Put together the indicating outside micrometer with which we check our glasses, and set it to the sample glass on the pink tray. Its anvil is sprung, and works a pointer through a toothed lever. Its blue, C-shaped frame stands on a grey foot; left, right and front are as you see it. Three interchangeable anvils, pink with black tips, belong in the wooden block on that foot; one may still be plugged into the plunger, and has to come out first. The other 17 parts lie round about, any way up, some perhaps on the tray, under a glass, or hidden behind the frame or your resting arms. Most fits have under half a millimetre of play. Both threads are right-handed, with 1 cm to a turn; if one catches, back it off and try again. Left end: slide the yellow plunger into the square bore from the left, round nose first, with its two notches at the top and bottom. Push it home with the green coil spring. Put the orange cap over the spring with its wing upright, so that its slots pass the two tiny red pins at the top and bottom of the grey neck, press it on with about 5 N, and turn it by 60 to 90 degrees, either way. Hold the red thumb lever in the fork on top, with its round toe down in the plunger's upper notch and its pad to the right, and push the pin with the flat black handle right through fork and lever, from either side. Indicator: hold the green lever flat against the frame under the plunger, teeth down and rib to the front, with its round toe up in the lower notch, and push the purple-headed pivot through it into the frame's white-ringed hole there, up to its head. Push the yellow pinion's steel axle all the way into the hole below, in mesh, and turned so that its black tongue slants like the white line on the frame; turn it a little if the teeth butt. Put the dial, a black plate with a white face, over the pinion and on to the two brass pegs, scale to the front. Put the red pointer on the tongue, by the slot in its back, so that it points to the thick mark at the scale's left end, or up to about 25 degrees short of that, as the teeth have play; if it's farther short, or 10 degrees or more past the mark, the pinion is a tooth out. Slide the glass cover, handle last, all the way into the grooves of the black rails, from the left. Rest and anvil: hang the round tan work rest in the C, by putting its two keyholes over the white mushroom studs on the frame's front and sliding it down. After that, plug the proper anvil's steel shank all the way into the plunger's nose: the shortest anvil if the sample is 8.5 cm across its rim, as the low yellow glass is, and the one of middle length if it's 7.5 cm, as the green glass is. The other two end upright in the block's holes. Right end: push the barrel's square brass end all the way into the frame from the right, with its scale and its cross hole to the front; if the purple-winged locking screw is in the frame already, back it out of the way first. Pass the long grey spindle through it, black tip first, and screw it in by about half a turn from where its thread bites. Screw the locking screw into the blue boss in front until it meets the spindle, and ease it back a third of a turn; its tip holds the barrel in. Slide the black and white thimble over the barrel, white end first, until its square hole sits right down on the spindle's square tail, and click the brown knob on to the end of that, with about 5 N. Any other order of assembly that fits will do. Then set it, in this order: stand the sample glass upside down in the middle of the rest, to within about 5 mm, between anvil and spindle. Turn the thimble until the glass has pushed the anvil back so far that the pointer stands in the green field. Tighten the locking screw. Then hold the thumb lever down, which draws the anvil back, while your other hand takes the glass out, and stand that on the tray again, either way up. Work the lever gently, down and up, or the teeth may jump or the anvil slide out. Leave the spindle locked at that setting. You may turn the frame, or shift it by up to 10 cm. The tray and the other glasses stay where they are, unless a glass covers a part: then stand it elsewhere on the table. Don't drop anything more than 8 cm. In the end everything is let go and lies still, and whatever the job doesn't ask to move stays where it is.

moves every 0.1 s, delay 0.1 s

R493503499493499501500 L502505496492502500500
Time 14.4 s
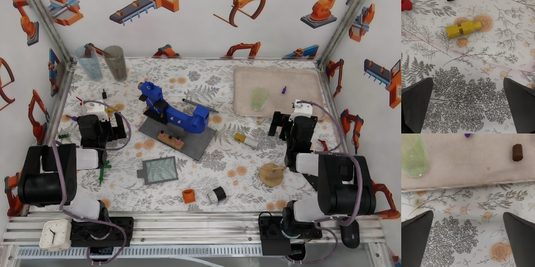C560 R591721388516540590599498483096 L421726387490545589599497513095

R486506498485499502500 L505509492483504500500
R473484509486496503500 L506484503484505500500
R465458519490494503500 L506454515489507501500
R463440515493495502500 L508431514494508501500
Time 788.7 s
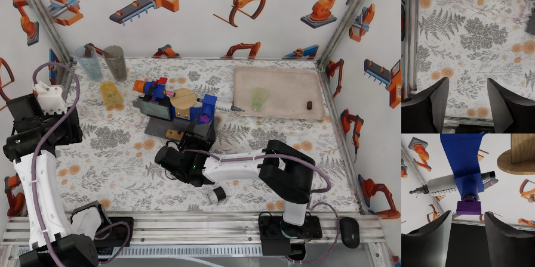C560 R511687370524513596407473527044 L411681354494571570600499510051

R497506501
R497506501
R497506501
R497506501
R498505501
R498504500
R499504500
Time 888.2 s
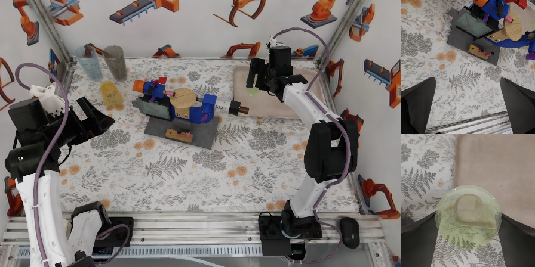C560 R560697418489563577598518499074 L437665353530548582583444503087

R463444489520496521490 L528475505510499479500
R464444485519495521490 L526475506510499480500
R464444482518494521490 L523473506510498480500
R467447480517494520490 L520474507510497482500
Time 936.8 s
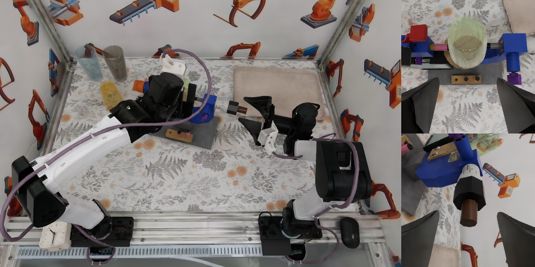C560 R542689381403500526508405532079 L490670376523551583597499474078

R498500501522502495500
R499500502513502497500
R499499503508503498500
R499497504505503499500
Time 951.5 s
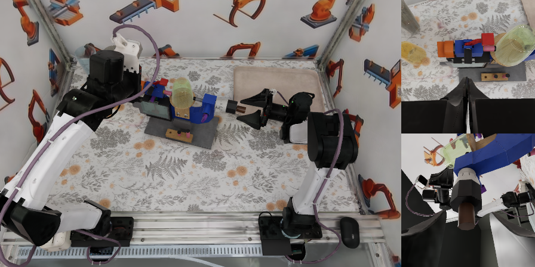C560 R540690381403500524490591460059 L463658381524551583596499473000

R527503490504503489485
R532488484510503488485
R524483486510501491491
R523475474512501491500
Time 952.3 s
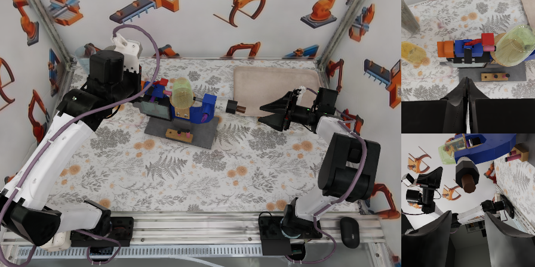C560 R557686375408515537506597476044 L463658381524551583596499473000

R500459445512498495500
R494465444510496494500
R491468444510495493500
R492474454507496495500
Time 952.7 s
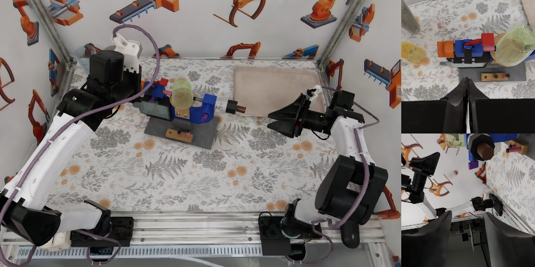C560 R560677362410518539516598491044 L463658381524551583596499473000

R490483455507494490500
R490490456507491485500
R490498460506489481500
R491505465505488479500
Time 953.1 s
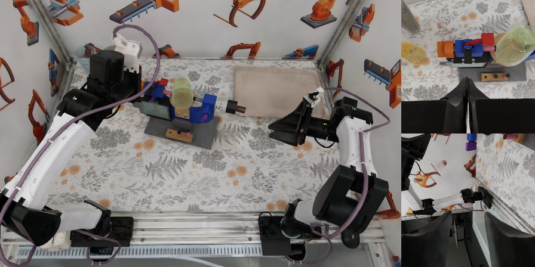C560 R558675352410526536528596500044 L463659381524551583596499473000

R490513471502487478500
R489518475501486478500
R490521478501484478500
R493523480503483478500
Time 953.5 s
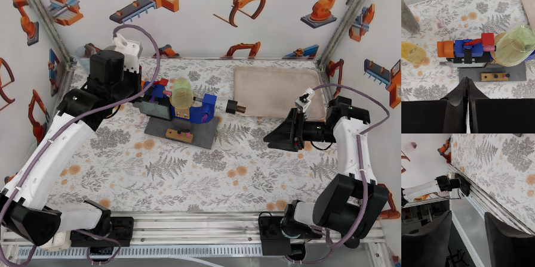C560 R556682345415547524550586508044 L463659381524551583596499473000

R497525484504483477500
R499525486504483478500
R502526488504483478500
R503526489504483478500
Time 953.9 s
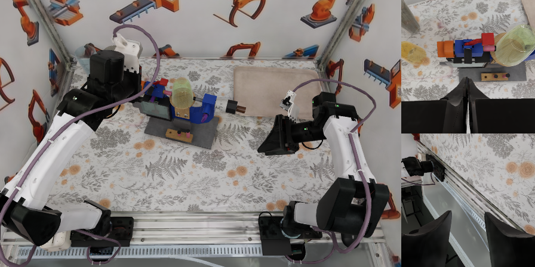C560 R555690343422562513563575520044 L463659381524551583596499473000

R505526491504483478500
R506526491504483478500
R507525492504483479500
R507523492504483480500
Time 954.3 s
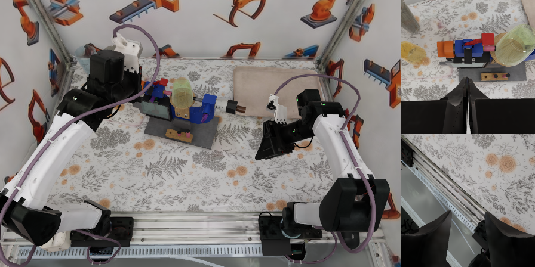C560 R555697341436577504573559535044 L463659381524551583596499473000

R506517492502487485500
R506515493502488486500
R506513493502488486500
R505512493502488487500
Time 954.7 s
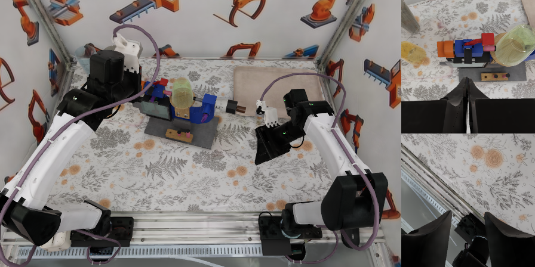C560 R556703341448586499575546547044 L463659381524551583596499473000

R505509492501490489500
R505509493501490490500
R505509493502489489500
R504510493502488488500
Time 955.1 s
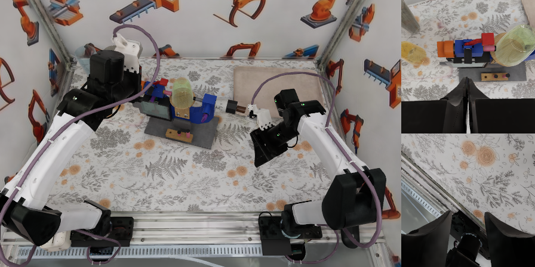C560 R556706341457590498574536556044 L463659381524551583596499473000

R505508493502490489500
R505505494500493492500
R505503493499496495500
R504501493498497497500
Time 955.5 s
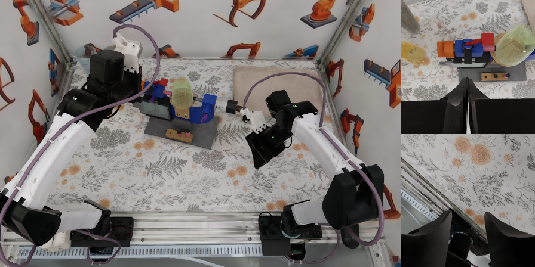C560 R557708341465594497572529563044 L463659381524551583596499473000

R503500492499497497500
R503500491498497498500
R502499491498497498500
R502499492498498499500
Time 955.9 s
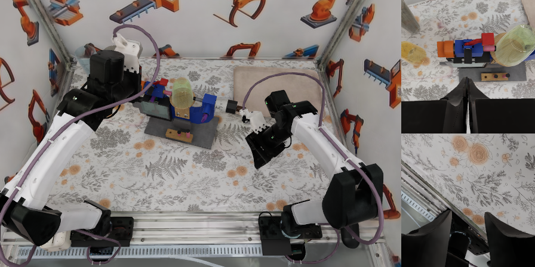C560 R557709342466594498572527564044 L463659381524551583596499473000

R501499494
R502499494
R502498494
R501499494
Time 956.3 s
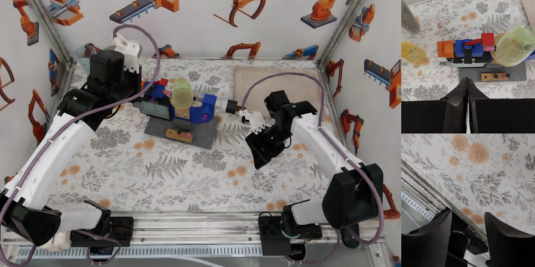C560 R557709341467594497571527565044 L463659381524551583596499473000

R501498496
R500498498
R500498499
hold
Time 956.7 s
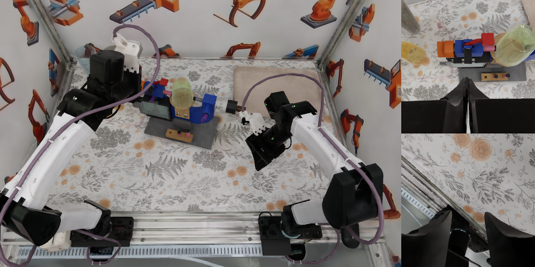C560 R558709340467594495571528564044 L463659381524551583596499473000

hold
R504502505504497494500
R509506510508493489500
R509509513510489485500
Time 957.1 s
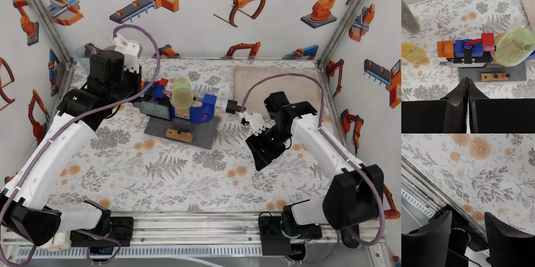C560 R558709340470595496571526566044 L463659381524551583596499473000

R509510516512486483500
R507511519513484482500
R506511522513484482500
R504510525514484482500
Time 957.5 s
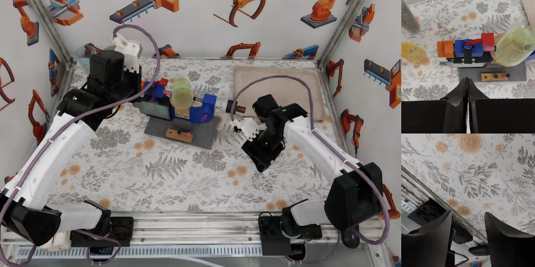C560 R560710340485599500562509578044 L463659381524551583596499473000

R503509526514485481500
R502508526515485481500
R501506527515485481500
R499504527516485482500
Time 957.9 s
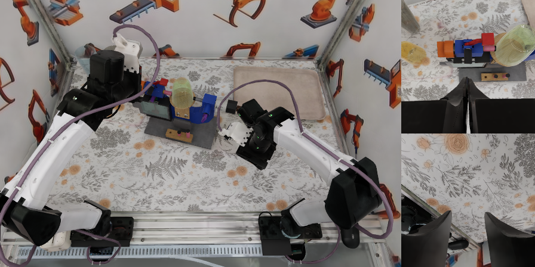C560 R559711344501600510546491588044 L463659381524551583596499473000

R497502528516485482500
R495500528517485482500
R494498528518485482500
R491496527518485483500
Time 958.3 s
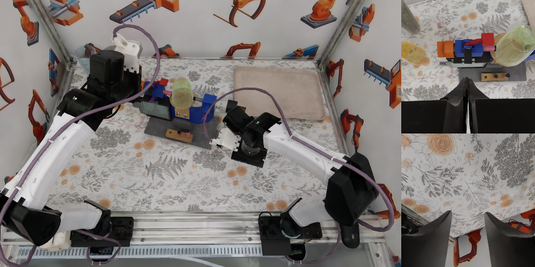C560 R558711348514596524527473593044 L463659381524551583596499473000

R490494526519485483500
R487491525520486484500
R486490524520486484500
R483487523521487484500
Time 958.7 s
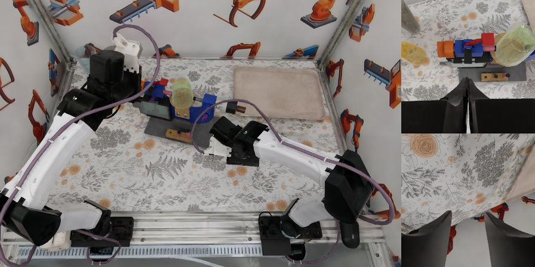C560 R554709352522588541505457590044 L463659381524551583596499473000

R481486522522487484500
R479483519522487485500
R478481517523487486500
R477478512524488486500
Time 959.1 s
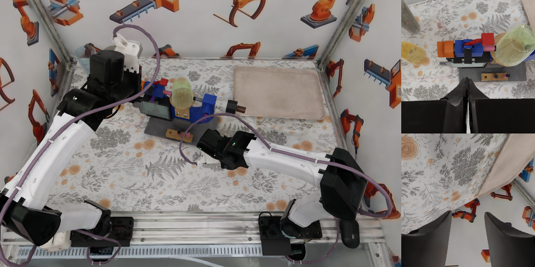C560 R548705355525577559483444581044 L463659381524551583596499473000

R476477509525489486500
R473476506525488486500
R471474505525488486500
R469473506524488485500
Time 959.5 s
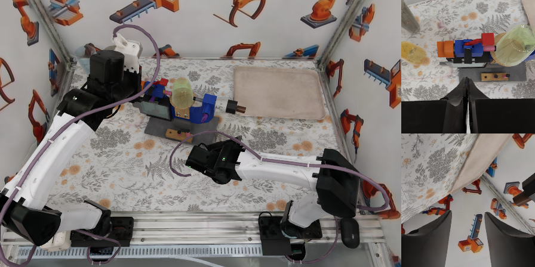C560 R540699355523561576463434565044 L463659381524551583596499473000

R466473506524488485500
R463472509523488484500
R459470511523487483500
R457470515521488482500
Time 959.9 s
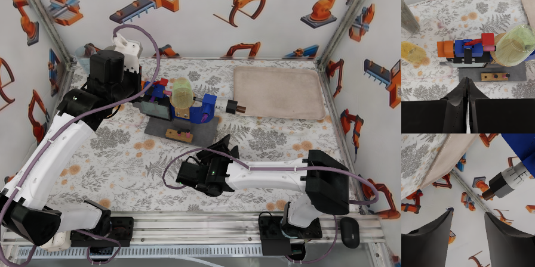C560 R531694354518544588442433546044 L463659381524551583596499473000

R457470517519490482500
R466476514515494487500
R470478515513496486500
R472479515512498486500
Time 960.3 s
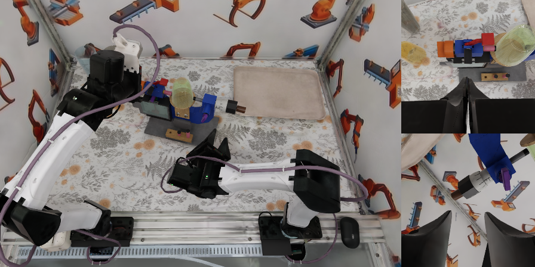C560 R520689358513530594423443529044 L463659381524551583596499473000

R475481516511499487500
R478484516510501489500
R483486515509503491500
R487487516509504493500
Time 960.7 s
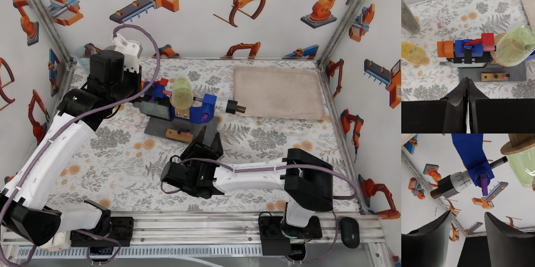C560 R514687360512524596414455522044 L463659381524551583596499473000

R490489515508505495500
R491489514508505496500
R491490514507505496500
R491491514507505496500
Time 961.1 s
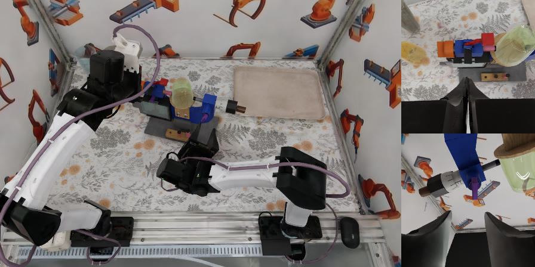C560 R511686362514521597410461521044 L463659381524551583596499473000

R494491512507505499500
R496491510507505501500
R498491508506505503500
R499492507506505503500
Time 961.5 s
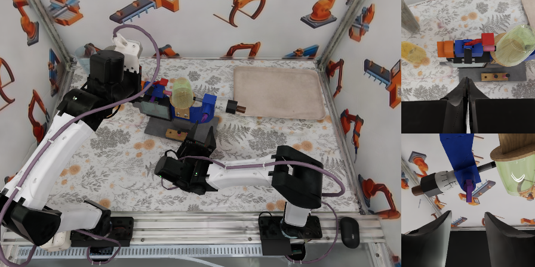C560 R510686364514519597408465520044 L463659381524551583596499473000

R499493507506505503500
R499493507506505503500
R499494506505505503500
R500495504504503503500
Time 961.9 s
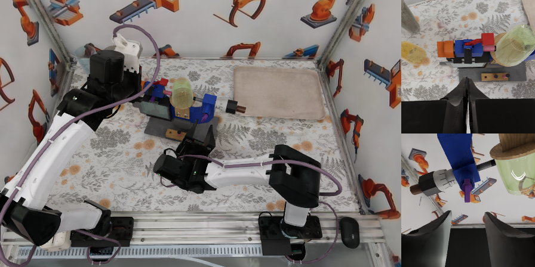C560 R509685365517517597409465522044 L463659381524551583596499473000

R500497501502502502500
hold
hold
R501502500
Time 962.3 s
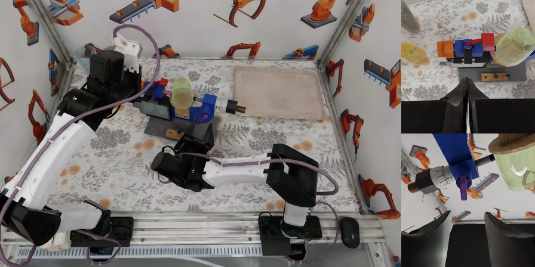C560 R509683365519514597411461523044 L463659381524551583596499473000

R501503500
R501503500
R500502500
R500502500
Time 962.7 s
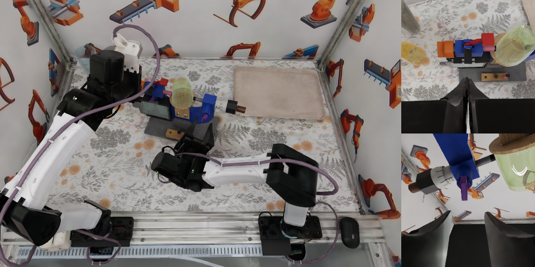C560 R509684365519514597410462523044 L463659381524551583596499473000

hold
hold
hold
hold
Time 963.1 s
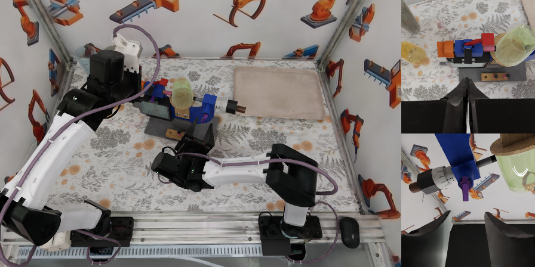C560 R510684365519514597410463523044 L463659381524551583596499473000

R496499503500498502478
R492498506501496504478
R495501510501496504486
R500506512501495503500
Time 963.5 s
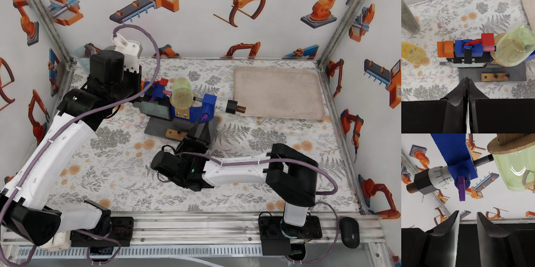C560 R508683367518513597411460522023 L463659381524551583596499473000

R504509511500497500500
R504507508
R501502504500497501500
R500505504499498501500
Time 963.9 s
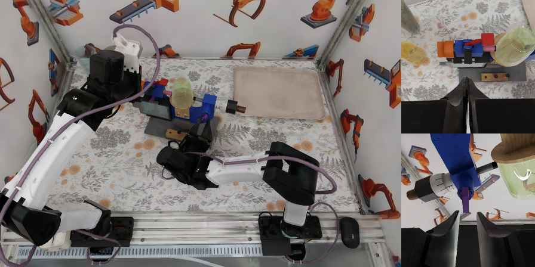C560 R510685370519512597410461522023 L463659381524551583596499473000

R500507505
R501509507498499500500
R500510508498499499500
R499511507
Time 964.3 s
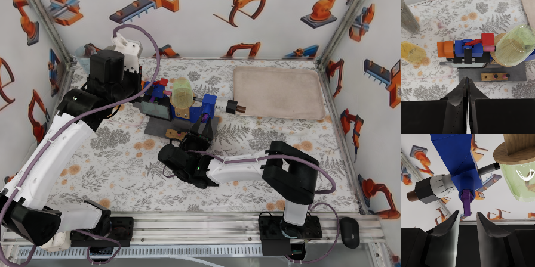C560 R511686371520512597411461523023 L463659381524551583596499473000

R498508505
R496505503
R496504501
R496504501
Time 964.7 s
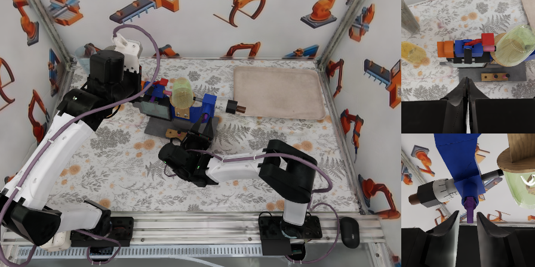C560 R512687372521513597410463525023 L463659381524551583596499473000

R496503501
R496504501
R497504501
R499504500
R500504500
